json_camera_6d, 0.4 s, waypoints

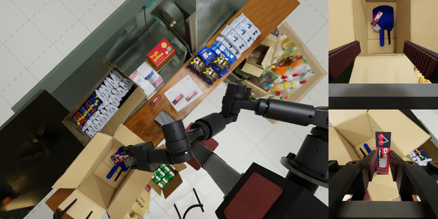R -180 212 644, -64 25 73, -35 -94 2, 24. L -373 448 668, 21 -24 95, 80 60 -3, 83. Camera 980, 0 -5 -100
{"right": {"position": [-0.180, 0.212, 0.644], "rotation": [-0.689, 0.243, -0.683, -0.348, -0.937, 0.018], "gripper": 0.024}, "left": {"position": [-0.373, 0.448, 0.668], "rotation": [0.563, -0.763, -0.318, 0.798, 0.602, -0.029], "gripper": 0.083}}

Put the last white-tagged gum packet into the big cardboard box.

{"right": {"position": [-0.233, 0.280, 0.736], "rotation": [-0.690, 0.242, -0.682, -0.348, -0.937, 0.021], "gripper": 0.013}, "left": {"position": [-0.373, 0.448, 0.668], "rotation": [0.563, -0.765, -0.313, 0.799, 0.600, -0.028], "gripper": 0.086}}
